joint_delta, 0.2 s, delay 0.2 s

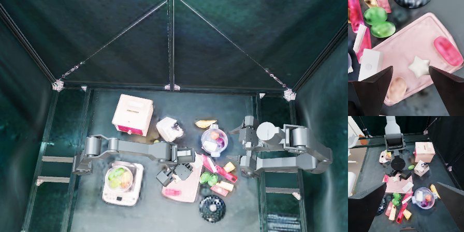R joints 2 42 86 -83 2 2, 23 -239 345, 12 76 -64, 99 -17 -1, 86. L joints -8 114 87 -46 10 44, -24 -61 63, -16 -28 -95, -71 70 -8, 63. Camera -272 -47 1349, 37 1 -93, 2 -100 -1

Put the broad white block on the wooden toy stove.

L579684847284512690501
